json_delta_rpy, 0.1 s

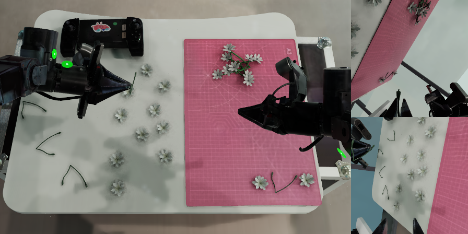R 308 -154 193, 35 75 -56, 15 -64 -76, 23. L 396 86 148, 12 -89 -44, 49 -34 81, 4. Camera 0 -4 845, 42 -2 -91, -2 -100 1

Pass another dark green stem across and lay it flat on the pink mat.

{"right": {"position": {"x": 7.8, "y": 15.0, "z": 9.6}, "rotation": {"roll": 4.0, "pitch": -1.0, "yaw": 0.7}, "grip": 0.24}, "left": {"position": {"x": -1.2, "y": -8.9, "z": 4.8}, "rotation": {"roll": -3.4, "pitch": 2.2, "yaw": 1.7}, "grip": 0.00}}
